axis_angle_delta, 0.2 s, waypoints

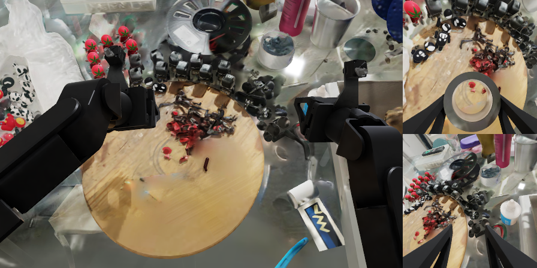R 548 -121 173, 77 37 -52, 24 -92 -31, 41. L 530 182 134, 40 -30 -87, -2 -95 31, 60. Camera 100 48 820, 50 3 -86, 5 -100 0

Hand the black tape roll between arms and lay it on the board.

right position: 3.0 -2.4 -1.6; rotation: -0.81 0.52 -0.28 12.5; gripper: 4.2
left position: -1.0 2.3 -3.8; rotation: 0.83 -0.54 -0.12 12.7; gripper: 1.9
